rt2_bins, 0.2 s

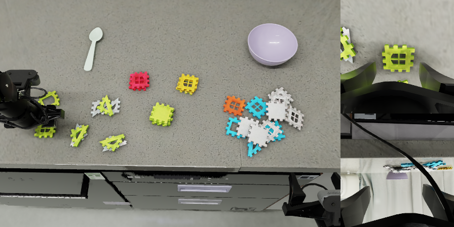R 169 -296 66, 92 10 -38, -9 100 3, 85. L 311 353 38, 16 -4 -99, -4 100 -4, 66. Camera 4 -5 715, 45 4 -89, 2 -100 -3

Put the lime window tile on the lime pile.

0 128 128 128 128 128 128 0 128 128 128 128 128 128 57
